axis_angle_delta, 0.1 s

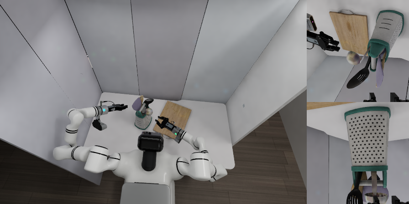R 371 -38 238, 54 84 -7, -84 54 0, 27. L 380 196 378, 56 -62 -55, 45 78 -43, 31. Camera -186 -24 1324, 54 2 -84, 7 -100 2

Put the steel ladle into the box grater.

done
